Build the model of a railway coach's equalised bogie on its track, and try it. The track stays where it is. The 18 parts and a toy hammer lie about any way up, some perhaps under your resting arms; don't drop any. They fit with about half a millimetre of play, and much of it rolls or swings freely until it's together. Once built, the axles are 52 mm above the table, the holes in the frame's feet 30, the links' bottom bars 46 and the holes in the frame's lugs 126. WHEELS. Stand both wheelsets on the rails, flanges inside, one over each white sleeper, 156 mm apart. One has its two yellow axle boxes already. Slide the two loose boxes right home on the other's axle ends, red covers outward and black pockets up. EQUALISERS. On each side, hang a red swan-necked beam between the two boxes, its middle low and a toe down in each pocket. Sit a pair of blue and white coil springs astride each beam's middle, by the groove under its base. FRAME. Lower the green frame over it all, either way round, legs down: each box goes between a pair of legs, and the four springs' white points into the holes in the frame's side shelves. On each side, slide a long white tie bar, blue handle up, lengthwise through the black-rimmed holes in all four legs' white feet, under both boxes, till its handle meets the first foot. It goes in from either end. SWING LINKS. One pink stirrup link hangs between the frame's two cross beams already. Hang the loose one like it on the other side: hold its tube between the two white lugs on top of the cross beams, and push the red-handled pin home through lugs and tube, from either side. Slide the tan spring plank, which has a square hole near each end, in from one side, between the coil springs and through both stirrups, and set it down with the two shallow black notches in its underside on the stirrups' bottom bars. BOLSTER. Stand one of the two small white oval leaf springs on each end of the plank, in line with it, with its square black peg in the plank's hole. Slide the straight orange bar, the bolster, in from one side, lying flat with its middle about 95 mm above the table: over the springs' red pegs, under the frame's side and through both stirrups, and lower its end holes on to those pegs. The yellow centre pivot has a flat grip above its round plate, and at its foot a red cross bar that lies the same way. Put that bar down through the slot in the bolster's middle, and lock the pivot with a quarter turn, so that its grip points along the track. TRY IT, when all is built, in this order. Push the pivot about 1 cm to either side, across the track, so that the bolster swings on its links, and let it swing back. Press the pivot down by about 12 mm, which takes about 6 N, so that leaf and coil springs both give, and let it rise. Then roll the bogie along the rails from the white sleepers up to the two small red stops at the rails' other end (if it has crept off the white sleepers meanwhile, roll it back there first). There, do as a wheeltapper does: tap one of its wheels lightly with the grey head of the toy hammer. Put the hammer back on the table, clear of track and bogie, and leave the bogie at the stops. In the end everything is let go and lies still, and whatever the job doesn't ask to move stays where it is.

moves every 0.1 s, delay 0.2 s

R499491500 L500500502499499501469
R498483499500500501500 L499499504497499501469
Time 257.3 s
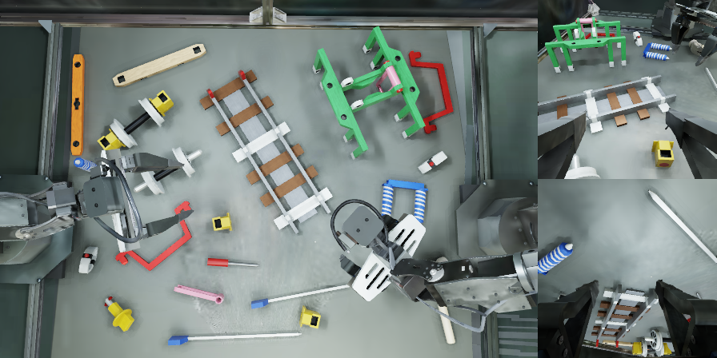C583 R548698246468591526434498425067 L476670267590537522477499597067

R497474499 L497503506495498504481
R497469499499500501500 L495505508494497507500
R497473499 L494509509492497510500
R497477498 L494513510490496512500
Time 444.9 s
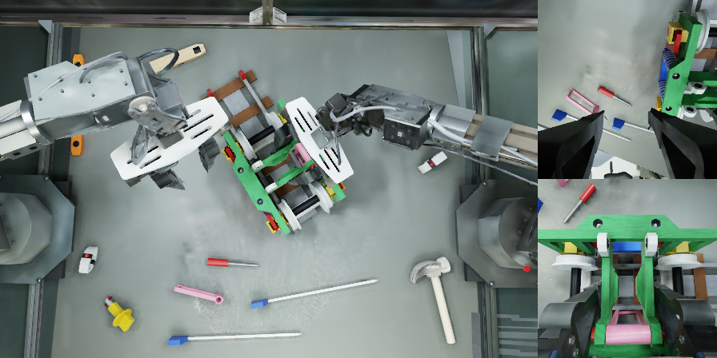C583 R514689279457587475448499586053 L481658271509597476415495447036

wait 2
R500501500500500500514 L491504497499500502500
R500500499500500500514 L483507495499499503500
R500501499500500500512 L472509490498499503500
L464510489498498504500
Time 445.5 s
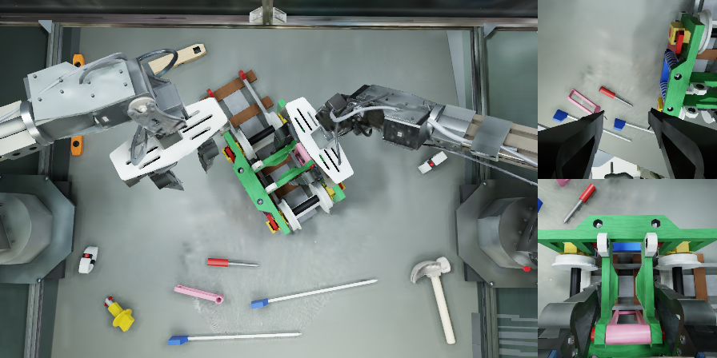C583 R514689279457587475448499586064 L478659270507597476415493447036

L472507493499498503500
R498491501501500501500 L471507492499498503500
R496482502501500503500 L467509490498498504500
R495479502501500503500 L469509491498498504500
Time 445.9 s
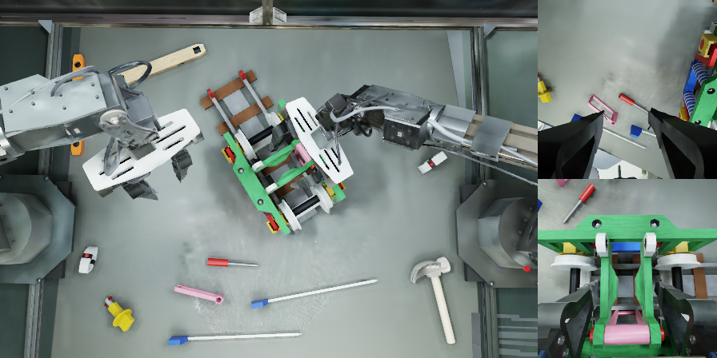C583 R514689279457587475448499586065 L466662266503596474417488446036

R495468501502499503500 L471508492498498503500
R496461499502498503500 L471507493499498503500
R496455496502495503500 L476506494499498503500
R496454492502492502500 L481506495499499503500
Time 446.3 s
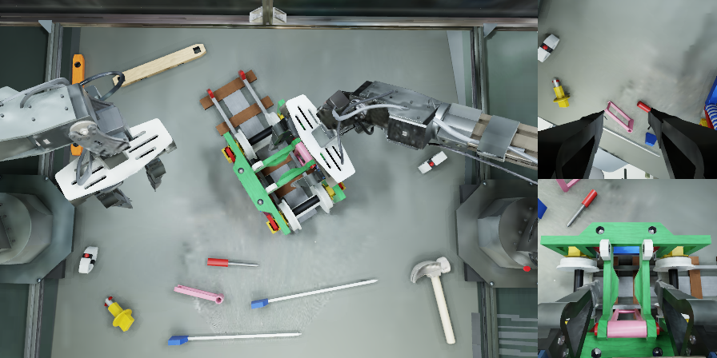C583 R514683278457586475447499585065 L457664264502596473418486445036

R495463488503487502500 L488505497
R495473486503483501500 L494504499
R495481484503480501500 L497504500
R495487483503479501500 L498504500
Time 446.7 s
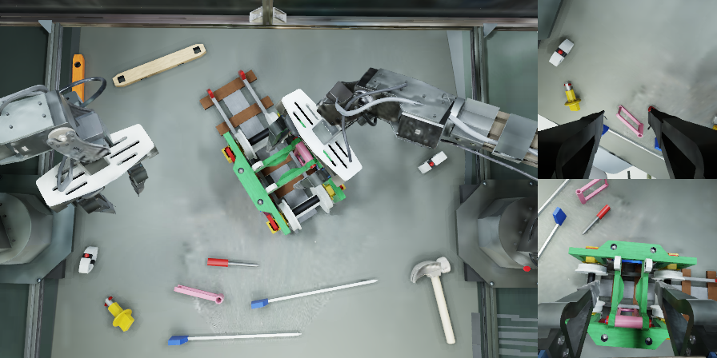C583 R513672275460587470436497577065 L453664262500596472418485445036

R494492483503479502500 L498503501
R494495482503479501500 L498504501
R494496483504478502500 L498502501
R494497483504478502500 L499502500
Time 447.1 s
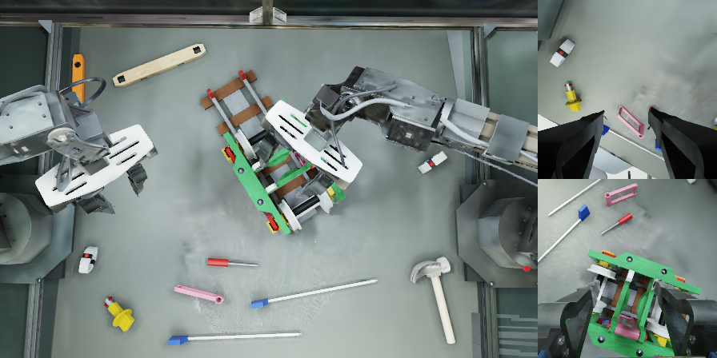C583 R512669268469588463417494555065 L453665262500596472419484444036

R494497483503479502500
R494498482503479501500
R494499482503478501500
R495499482503478502500
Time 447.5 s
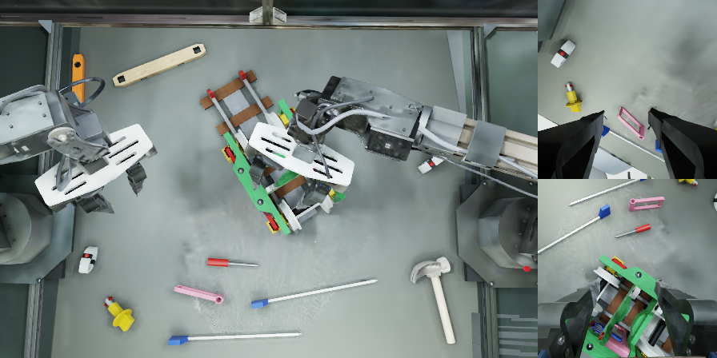C583 R511670262477589459406492534065 L453665262500596472419484444036

R495500482504479502500
R494499482504479502500
R494500482504478502500
R495500483503478502500
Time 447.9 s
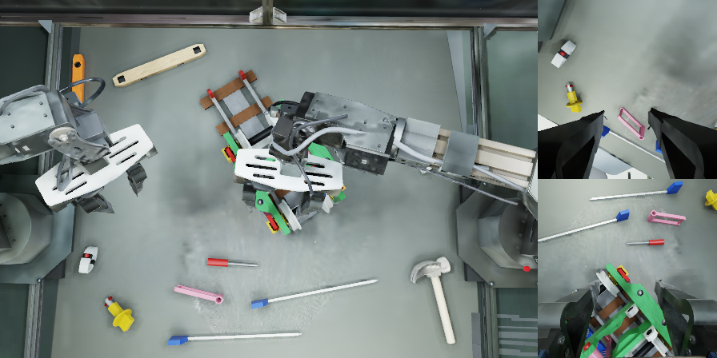C583 R510671255489590458401490504065 L453665262499596472419483444036

R495500483503478502500
R494500483503479502500
R494500482504479502500
R494500482504478502500
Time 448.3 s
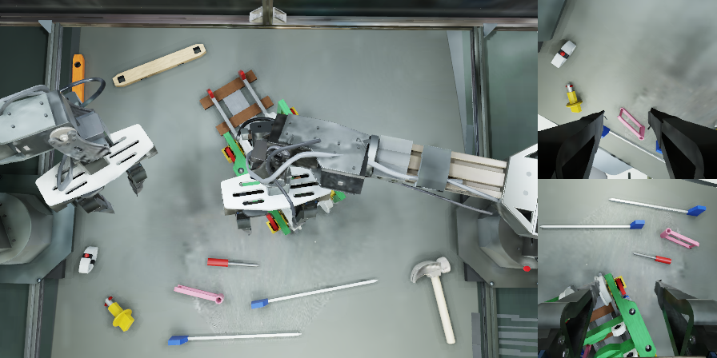C583 R509672250498591459403489480065 L453665262499596472419483444036

R494500482504478502500
R494500483503478502500
R495501483503479502500
R494501483503479503500
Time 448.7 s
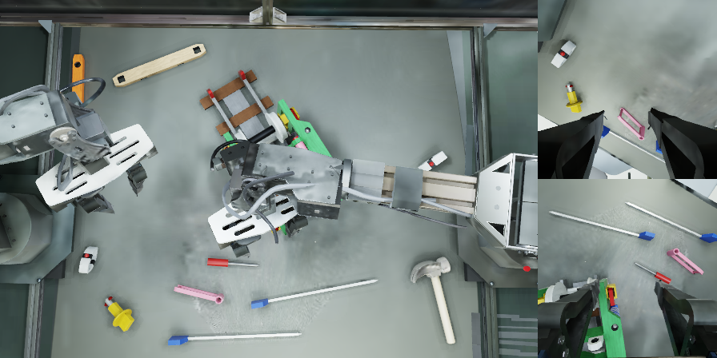C583 R508675243509593464413490451065 L453665262499596472419483444036

R495501483503478503500
R494501483504478503500
R495501482504479502500
R495501482503479502500
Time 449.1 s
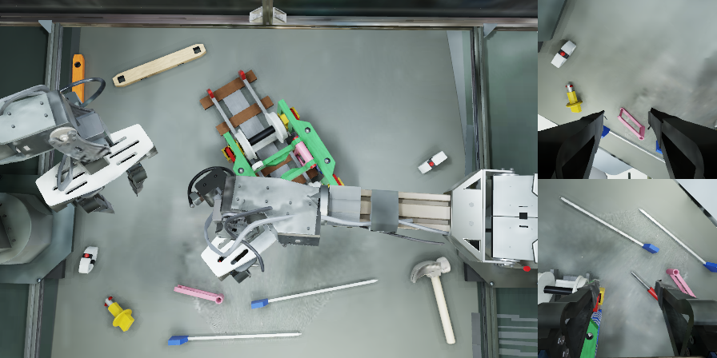C583 R507677237517594471429491430065 L453665262499596472419483444036

R494501483503479503500
R494502483503479503500
R494502483504479503500
R494502483504478503500
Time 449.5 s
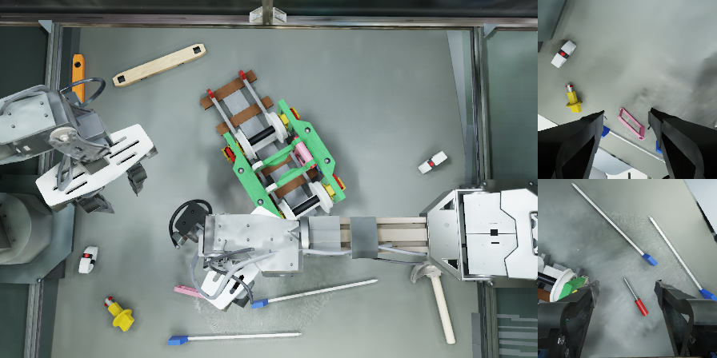C583 R506679232522595478448492415065 L453665262499596472419483444036

R494502482503478503500
R494502482503479503500
R494504482503479503500
R493504482503479503500
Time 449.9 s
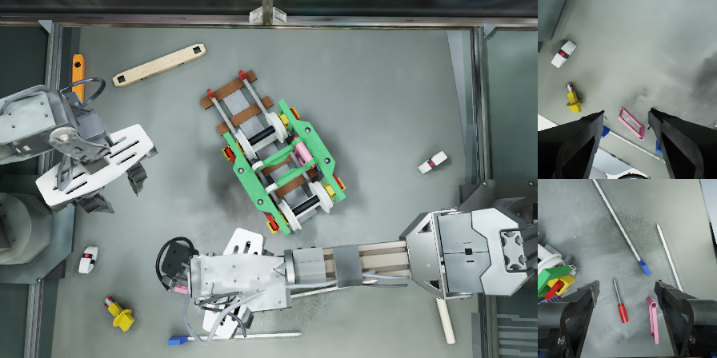C583 R504683225526596489476495403065 L453665262499596472419483444036

R494506483503480503500
R495506485503482503500
R495503489502488503500
R496502493501492502500
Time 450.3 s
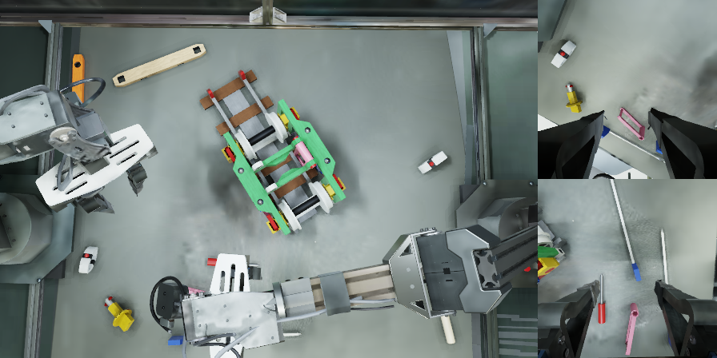C583 R503688220527596498499498400065 L453665262499596472419483444036

R497503497501495502500
R497504498501495502500
R498503497501496502500
R500503497501496501500
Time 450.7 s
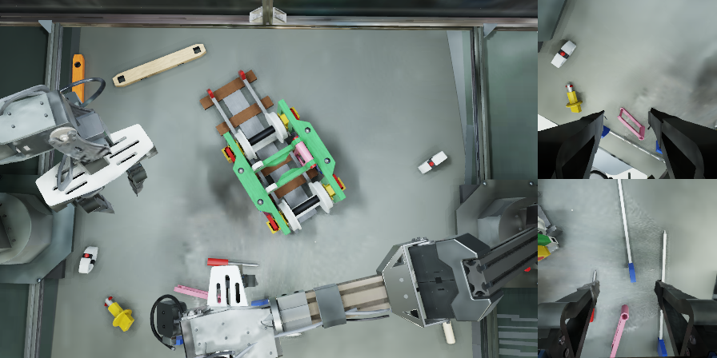C583 R502690219526596501506499400065 L453665262499596472419483444036

R500501497501497501500
R500501497500497501500
R499502497500497501500
R499502497500497501500
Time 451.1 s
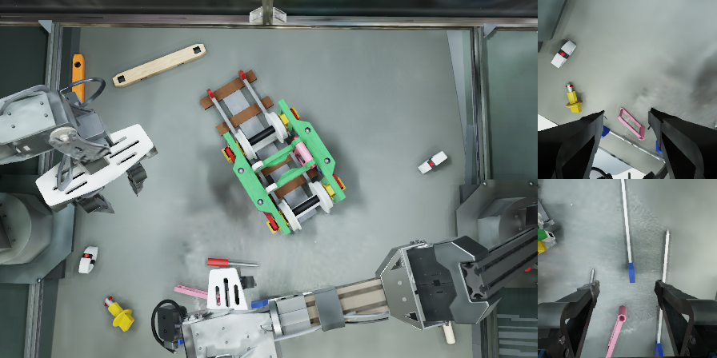C583 R503693218526596503510500400065 L453665262499596472419483444036

R499500497
R499498498
R499495497
R499495498
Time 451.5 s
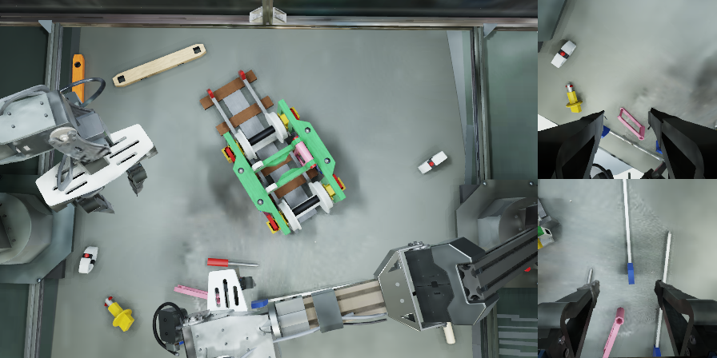C583 R503694218527596503511500401065 L453665262499596472419483444036

R499495498
R499495498
R498495499
R499496500
R498496500
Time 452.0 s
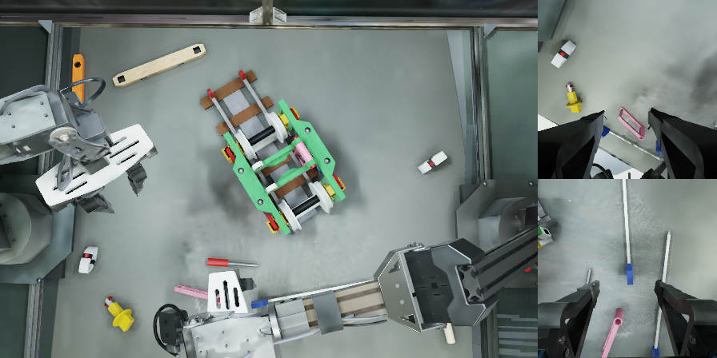C583 R503694217527596504512500401065 L453665262499596472419483444036

R498496500
R499496500
R500496500
R500497500
R499496500
R500498500
R499498500
hold
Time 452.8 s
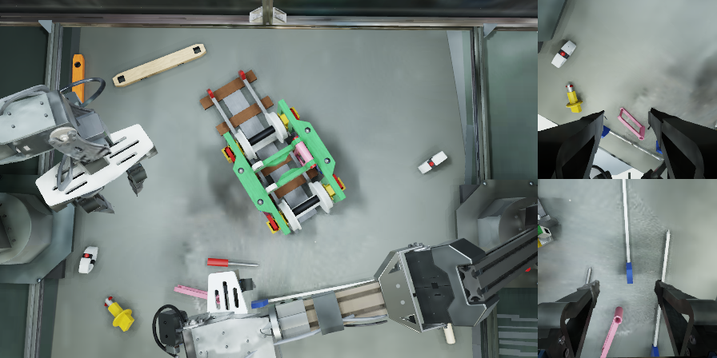C583 R502693217526596503512500401065 L453665262499596472419483444036

hold
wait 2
R500507499501498500463
R500514498501497500463
R501523498501497500476
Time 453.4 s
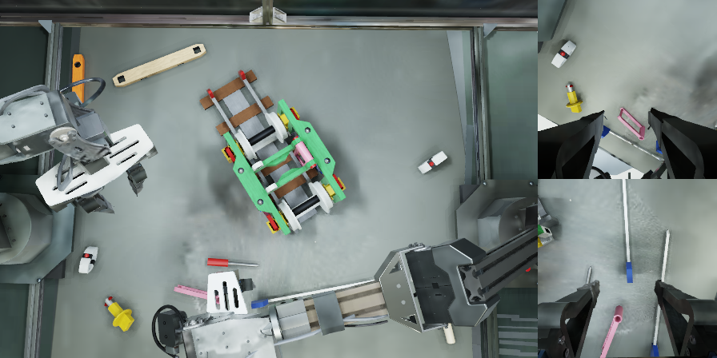C583 R502693217525597504513501401043 L453665262499596472419483444036

R504528498501498499495
R504527499
R504522500
R505520501
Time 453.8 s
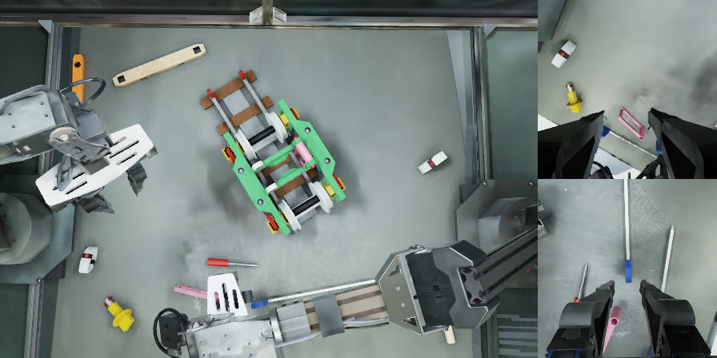C583 R502699216523597505515501401029 L453665262499596472419483444036

R505519501
R505518501
R505517501
R505517502
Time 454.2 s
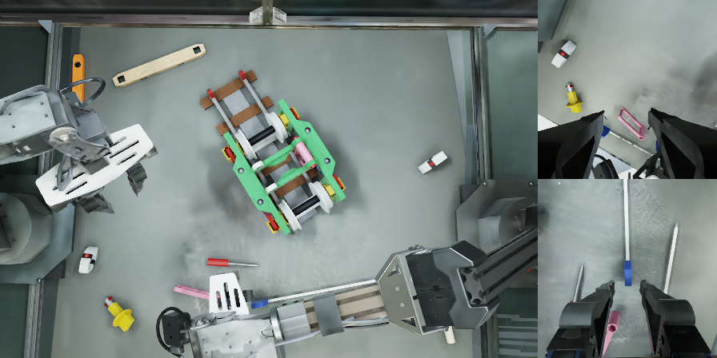C583 R502702217523597505515501401029 L453665262499596472419483444036

R505515502501499497500
R506515501501499497500
R506516501501500497500
R506517501500500497500
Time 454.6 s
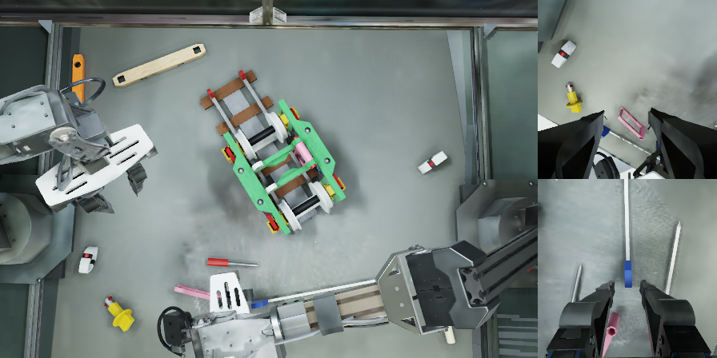C583 R502703217522597505516501401029 L453665262499596472419483444036

R506515500500500497500
R506513501501500497500
R506511501501500496500
R505511502501500497500
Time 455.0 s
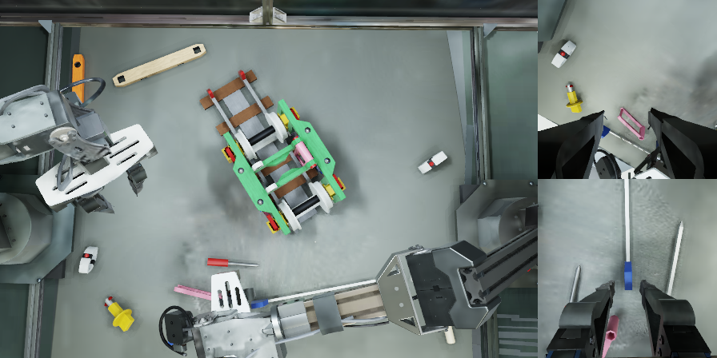C583 R502705217522597505516501401029 L453665262499596472419483444036

R505511501501500497500
R504512501
R505511501501500497500
R503507500
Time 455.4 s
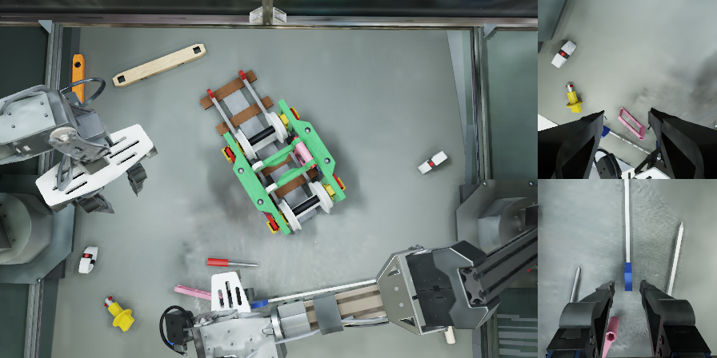C583 R502706217524597505516501401029 L453665262499596472419483444036

R503504500
R502502501
R500501501
hold
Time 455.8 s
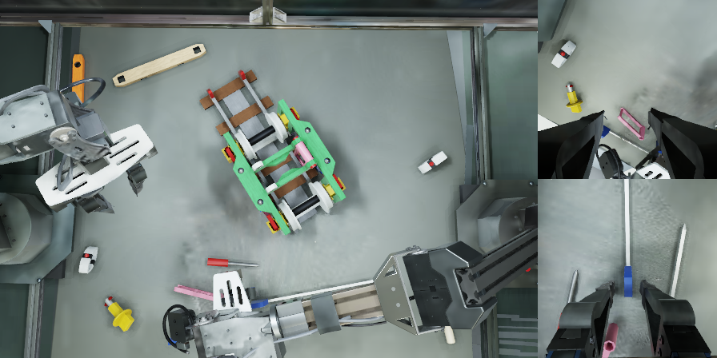C583 R503707217525597505516501401029 L453665262499596472419483444036

hold
hold
hold
R499500500500500500470 L506499501500503499531
R499500500500500500470 L512498502501506498531
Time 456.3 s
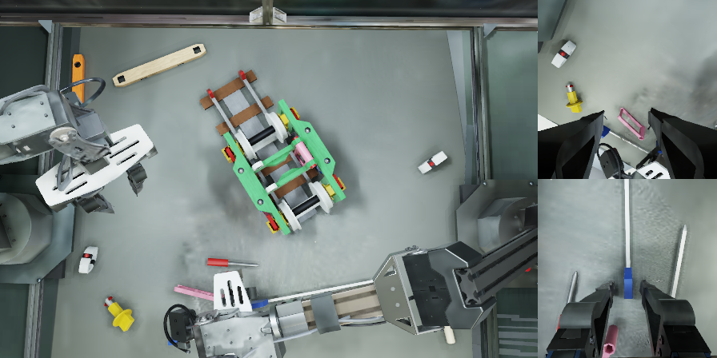C583 R504708217526597506516501401022 L453665262499596472419483444042

R499499500500500500484 L519496504502512498518
R499499500500500501492 L524494505502516497500
R498498499499500501492 L528495506503519497500
R499499499499500501492 L529496508504521497500
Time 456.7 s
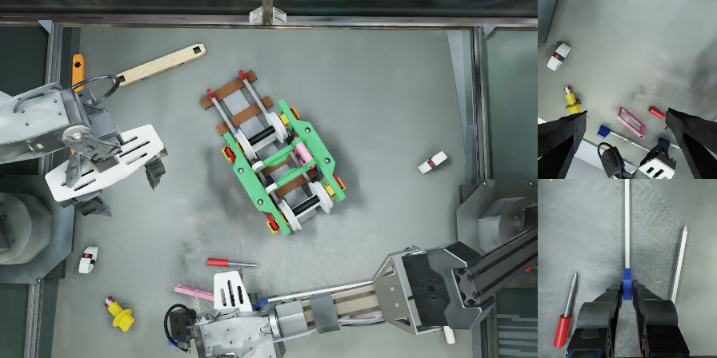C583 R503708217526596506516502401008 L459665264497596473411485457066

R500487501 L530496508504521496500
R500475502499500503492 L530497508504521496500
R509472503499497503492 L530498508503521496500
R520472505499494503492 L530498508503522496500
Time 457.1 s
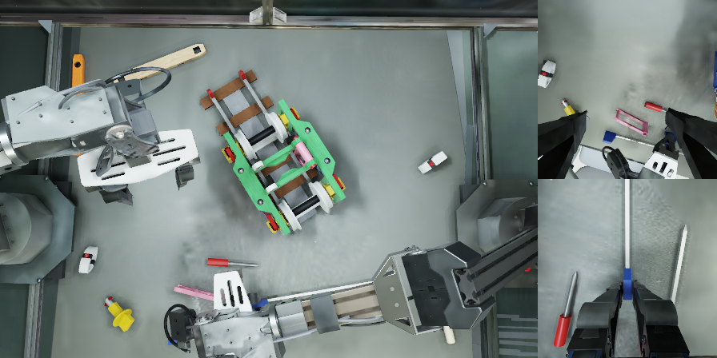C583 R504707217526596506516502401008 L467665266495597477403489477066

R529481504500489502492 L530498508504521496500
R533488502500484501492 L530498508504521496500
R533492498500480501492 L530498507504521496500
R531494497500479501492 L531498508504521495500
